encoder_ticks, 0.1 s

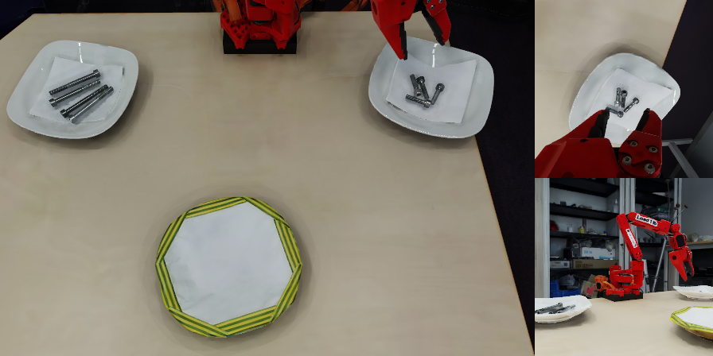R joints -66 -24 39 56 37, 75 189 71, 12 29 -95, -21 94 26, 35. Camera 460 10 457, -47 0 -88, 0 100 0
1297,1780,2489,2689,2472,35

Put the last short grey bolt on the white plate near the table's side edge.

1296,1668,2409,2865,2471,40
